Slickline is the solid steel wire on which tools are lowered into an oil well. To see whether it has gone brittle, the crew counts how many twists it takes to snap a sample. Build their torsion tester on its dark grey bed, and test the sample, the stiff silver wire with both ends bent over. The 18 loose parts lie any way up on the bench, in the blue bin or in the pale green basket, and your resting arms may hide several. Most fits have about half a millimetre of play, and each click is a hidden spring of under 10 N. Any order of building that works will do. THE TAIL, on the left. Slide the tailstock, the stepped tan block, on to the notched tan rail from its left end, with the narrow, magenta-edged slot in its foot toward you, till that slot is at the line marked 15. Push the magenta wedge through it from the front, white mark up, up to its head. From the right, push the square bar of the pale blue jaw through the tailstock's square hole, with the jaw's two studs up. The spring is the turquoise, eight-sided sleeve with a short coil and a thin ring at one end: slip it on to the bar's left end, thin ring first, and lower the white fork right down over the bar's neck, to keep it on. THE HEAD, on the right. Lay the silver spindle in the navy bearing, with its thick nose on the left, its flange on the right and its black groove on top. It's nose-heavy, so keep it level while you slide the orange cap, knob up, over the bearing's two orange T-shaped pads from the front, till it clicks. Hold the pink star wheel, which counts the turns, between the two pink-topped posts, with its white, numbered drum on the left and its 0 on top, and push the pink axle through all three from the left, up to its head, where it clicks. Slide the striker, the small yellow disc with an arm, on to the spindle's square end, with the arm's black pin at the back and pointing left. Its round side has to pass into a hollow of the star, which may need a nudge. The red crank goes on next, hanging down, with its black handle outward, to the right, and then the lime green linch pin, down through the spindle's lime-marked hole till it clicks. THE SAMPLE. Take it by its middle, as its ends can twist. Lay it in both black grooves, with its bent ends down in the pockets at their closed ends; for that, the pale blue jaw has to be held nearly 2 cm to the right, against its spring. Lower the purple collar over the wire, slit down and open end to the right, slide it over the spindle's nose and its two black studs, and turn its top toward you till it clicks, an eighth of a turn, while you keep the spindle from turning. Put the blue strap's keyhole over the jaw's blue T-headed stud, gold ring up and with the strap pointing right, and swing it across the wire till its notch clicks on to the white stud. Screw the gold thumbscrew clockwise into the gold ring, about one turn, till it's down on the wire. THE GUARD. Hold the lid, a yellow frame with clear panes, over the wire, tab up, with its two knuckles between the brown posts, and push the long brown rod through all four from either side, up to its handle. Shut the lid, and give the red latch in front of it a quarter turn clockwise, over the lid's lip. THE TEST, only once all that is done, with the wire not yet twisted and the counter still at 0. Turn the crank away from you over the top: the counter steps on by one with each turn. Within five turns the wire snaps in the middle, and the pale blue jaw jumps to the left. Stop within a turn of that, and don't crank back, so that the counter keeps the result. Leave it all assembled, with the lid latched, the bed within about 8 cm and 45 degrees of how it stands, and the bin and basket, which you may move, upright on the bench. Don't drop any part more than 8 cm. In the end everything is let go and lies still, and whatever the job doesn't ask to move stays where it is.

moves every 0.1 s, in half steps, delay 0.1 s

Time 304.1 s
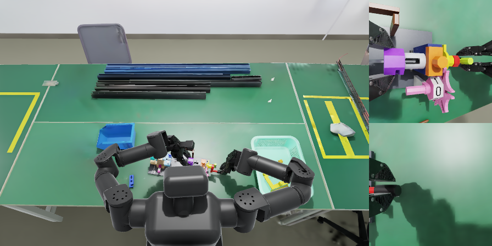C557 R556835372470595503484498401019e621730320 L506816381548587487483495402043e407752347

L502512500
L502514502
L502510500
L502510500
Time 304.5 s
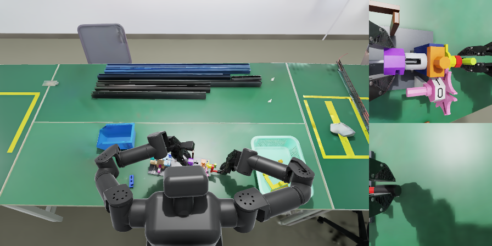C557 R556835372470595503484498401019e621730320 L506819381548587487483495402043e407752346

L502512500
L502510500
L502510500
L502512500
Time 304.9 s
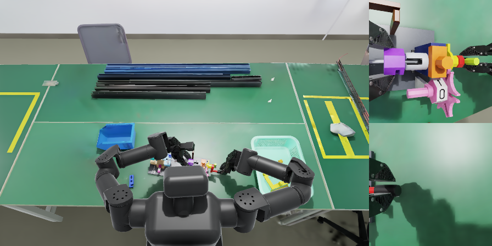C557 R556835372470595503484498401019e621730320 L506821381547587487483495402043e408753346

L500510500
L500504502
hold
hold
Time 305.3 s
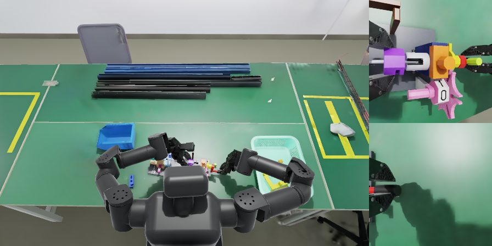C557 R556835372470595503484498401019e621730320 L506822381547587487483495402043e408754346

hold
L502500500
L504500499
L506500499
L508500499
L506500499
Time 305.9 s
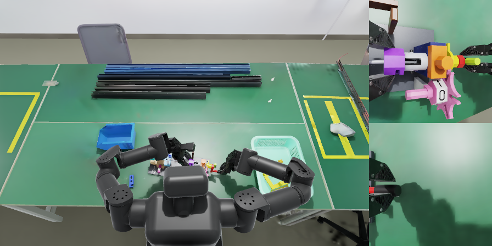C557 R556835372470595503484498401019e621730320 L507822381548587487483495402043e408754346

L506500499
L506502499
L508502499
L508502499
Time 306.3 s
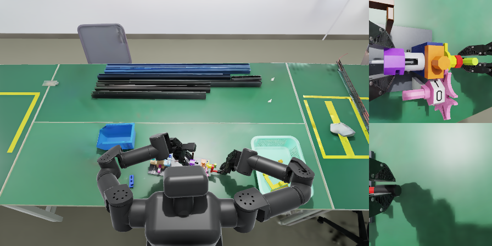C557 R556835372470595503484498401019e621730320 L509822381548587487483495402043e409754346

L508500499
L508500499
L508500499
L510498497
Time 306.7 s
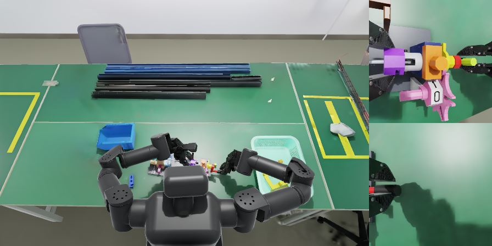C557 R556835372470595503484498401019e621730320 L510822381547587487483495402043e411755347

L512498496
L514498496
L514498496
L512498496
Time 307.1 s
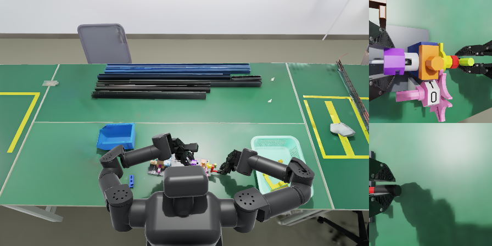C557 R556835372470595503484498401019e621730320 L511822380547587488483495402043e412755347

L510500497
L512498496
L514498496
L510498497
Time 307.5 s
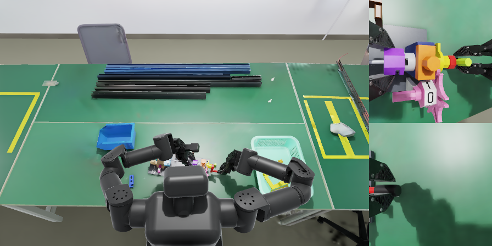C557 R556835372470595503484498401019e621730320 L513822380547587488483495402043e413755348

L504498498
L504498498
L504498498
L504498498
L504498498
L504498498
L504498498
L502500500510500497490
L500500502522500497490
L500500502526500497490
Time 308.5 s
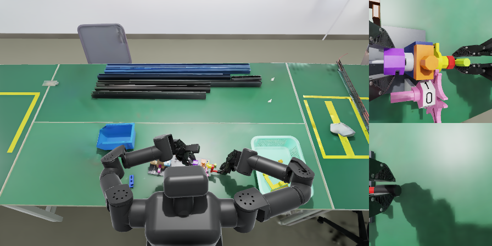C557 R556835373470595503484498401019e621730320 L513822380548587492483500401043e412756347

L502500502526500495490
L502500500526502495490
L502500500526502495490
L500500502526500495490
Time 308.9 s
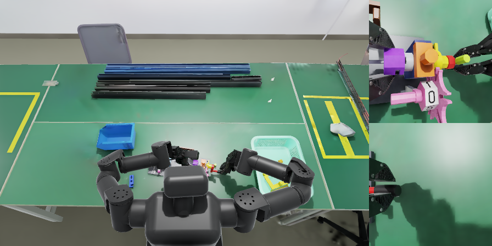C557 R556835373470595503484498401019e621730320 L513822381551586507483518403043e408758343

L500500502526500495490
L502500500526500497490
L502500500524500497490
L500500500524500495490
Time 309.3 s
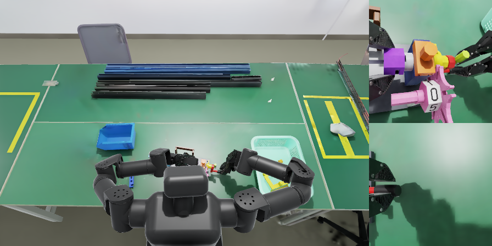C557 R556835373470595503484498401019e621730320 L513822381553582523484536408043e404760339

L500498502526500495490
L500500500526500495490
L500500500526502495490
L500500500524502497490
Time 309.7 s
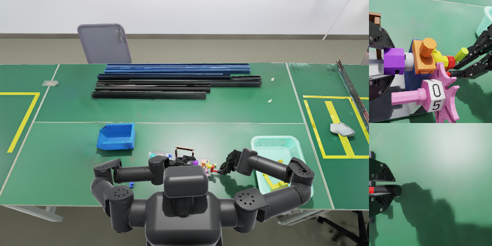C557 R556835373470595503484498401019e621730320 L514822382556575537486552416043e401761335

L500498500524500497490
L500498500526500495490
L500500500526500495490
L500500500524500497490
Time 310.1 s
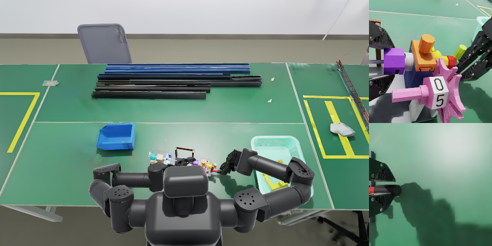C557 R556835373470595503484498401019e621730320 L514822382558565549487567427043e399763331

L500500500524500497490
L500500500514500496490
hold
hold
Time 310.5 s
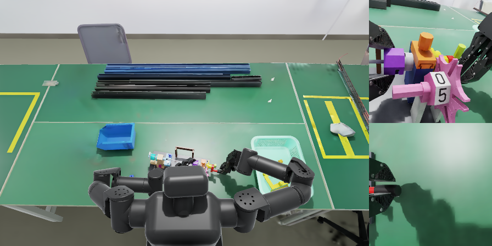C557 R556835373470595503484499401019e621730320 L514821382559557557489576436043e399764329

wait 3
R500500500
R500500500500500500520 L500502500500500500520
R500500500500500500520 L500502500500500500520
R500500500500500500517 L500500500500500500518
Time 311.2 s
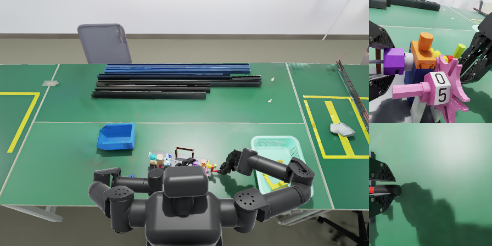C557 R556835372470595503484498401026e621730320 L514821382559557557489576436049e399764329

R503498506502500500507 L498500502500500500508
R501498506
R501498506 L496502502
R501498504 L496502502
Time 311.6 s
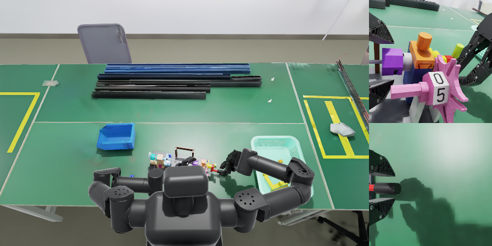C557 R556835372470595503484498401037e621730320 L514821382560557557489576436061e399764329

hold
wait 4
R506486499 L488488487
R510474499 L477476477
R512464502 L468466470501502504500
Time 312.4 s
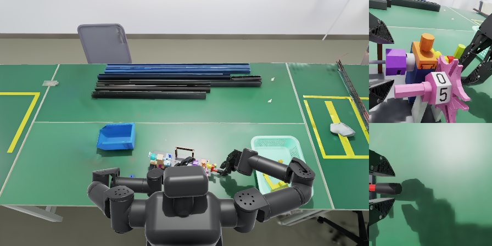C557 R557834372470595503484498401037e622730319 L512820381559557557489576436061e397763328

R510464503 L466464472499504506500
R508466501 L462454475499506506481
R508470499 L457450477499508508481
R504482499 L441436479498516514485
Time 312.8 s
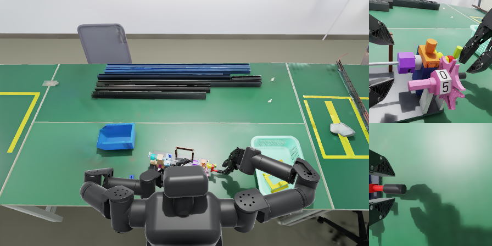C557 R559827372470595503484498401037e623727317 L504813375558560554484574435053e389755325

R502494502 L429422483496520519494
L408418490497526525500
L398426487496532531500
L374448490497534537500
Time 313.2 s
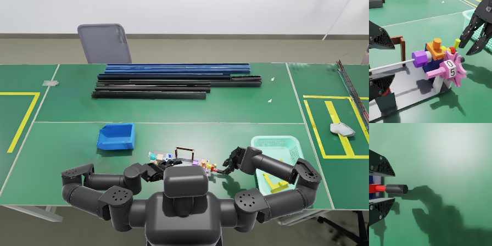C557 R559826372470595503484498401037e624726316 L489800369556572540461566436043e376737318

L364468489497538541500
L352488491495538543500
L354492493495538541500
L356498490493538541500
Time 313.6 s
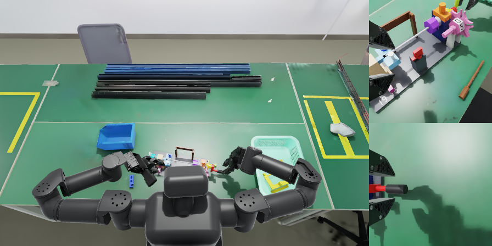C557 R559826372470595503484498401037e624726316 L461796364542588521427546450043e367721301

L355504488493538543500
L369536489495534539500
L384568491494530533500
L407598484491526527500
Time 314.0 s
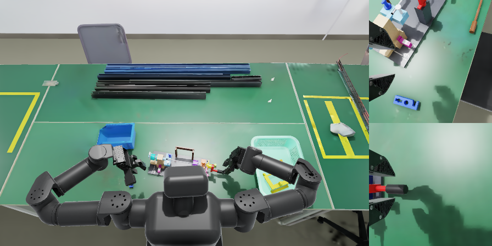C557 R559826372470595503484498401037e624726316 L434800361519598508406520471043e367718298

L425610483491522523500
L447600481492516517500
L458586485494512513500
L470568488495508509500
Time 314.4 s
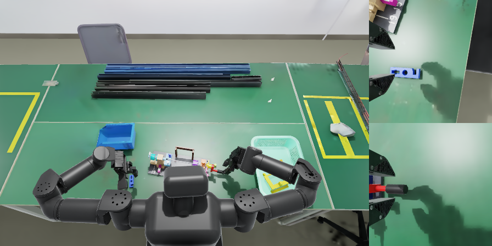C557 R559826372470595503484498401037e624726316 L419820359504600503401505484043e368722303

L479556491497506506500
L487544494499504504500
L493538493499504504500
L498522496
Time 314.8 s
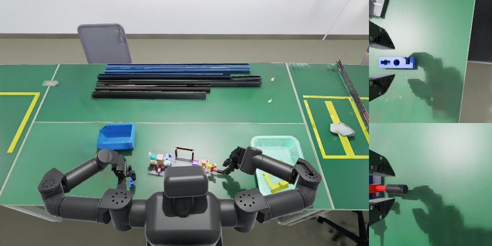C557 R559826372470595503484498401037e624726316 L415830358500600501401500488043e369725306

L501510496
L500502500
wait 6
L502514500
L502530500500498498500
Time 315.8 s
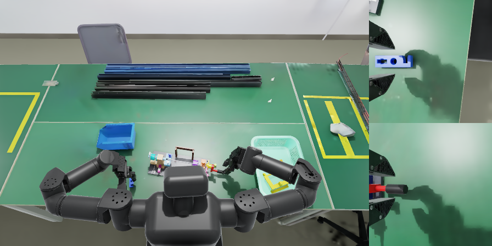C557 R559826372470595503484498401037e624726316 L415833358499600501401499489043e369726307

L502534498
L498530496
L500524498
L500520498
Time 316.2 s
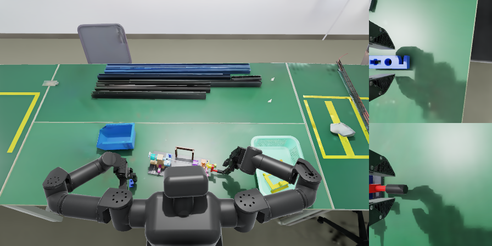C557 R559826372470595503484498401037e624726316 L415838357500600501401500488043e370728308

L500512500
L500512500
L500514500
L500516498
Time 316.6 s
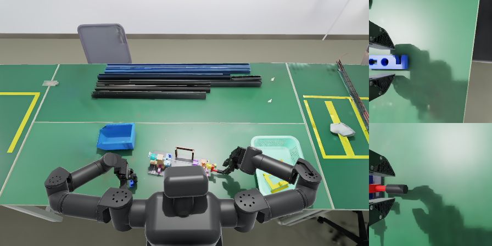C557 R559826372470595503484498401037e624726316 L415841358500600501401500488043e370729309

L498510498
L500506500
L500504500
L500504500
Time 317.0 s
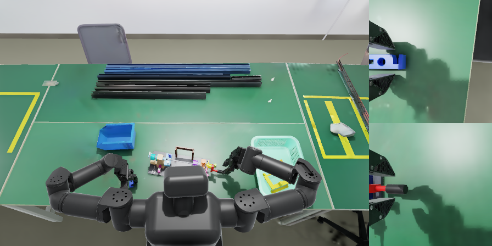C557 R559826372470595503484498401037e624726316 L415843357500600501401500488043e370730310

L498502500500500502460
L500502500500500500460
L500500500500500500468
L500500500500500500477
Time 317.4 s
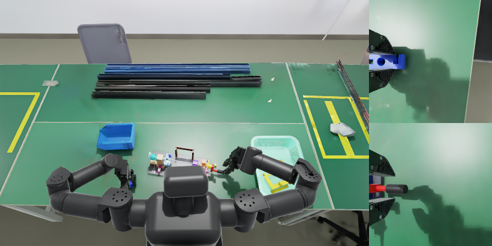C557 R559826372470595503484498401037e624726316 L415844357500600501401500488024e370730310

L500500500498500500477
L500500500498500500477
hold
hold
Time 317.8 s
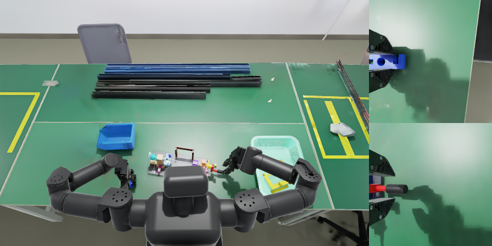C557 R559826372470595503484498401037e624726316 L415843357500600500401500488024e371730310

hold
hold
R492492503496504502540 L500480500
R485486506491506505540 L500460500
R474474515483510510540 L514436512507506491490
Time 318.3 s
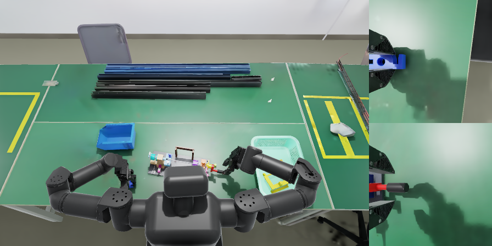C557 R558825372469595501482495402056e623726317 L415842357499600499401499488024e370729309

R466466518477516513524 L527424523514512484490
R455456526470520516513 L543424533521520473490
R447448529464524519506 L555428539524526467490
R444444535464524521500 L555432539524528467490
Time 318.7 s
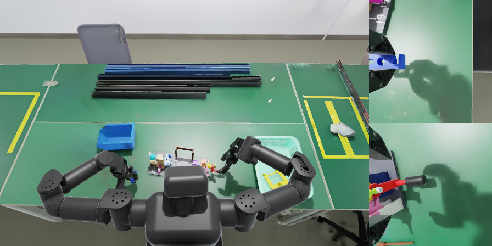C557 R550818374458590486472473408088e619727325 L422828360515598508401515500024e368724304

R446446533464524521500 L555434539526528466490
R440442534461528523500 L560432541527530462490
R434438533455530524500 L568426544529532458490
R434438535455528524500 L566426544527532460490
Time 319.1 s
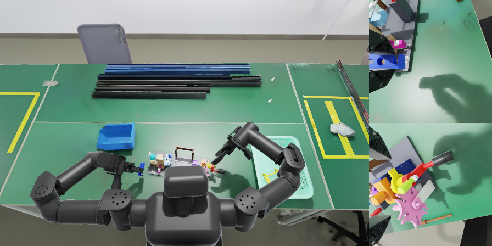C557 R538806379440575471464442427089e611729336 L436815368545587519412540526024e367720300

R436440532457528524500 L564428542527530460490
R434438533455530526500 L568424546529532458490
R430434533451532526500 L572422545531534456490
R425434532447534527500 L577420547532536454490
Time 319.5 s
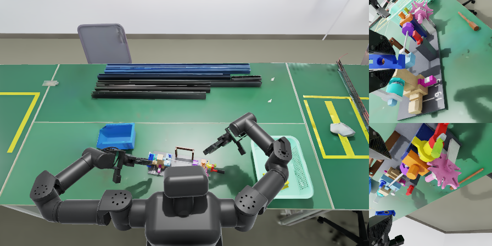C557 R525792385421550464465416459089e600731346 L450799376574564520437555555024e367721301

R423434532445534529500 L577422547530536454490
R427438530447532529500 L574428545528534454490
R431442527451530526500e458520518 L572430545529534456490
R443450524456526522500e475516509 L559442539525528462490
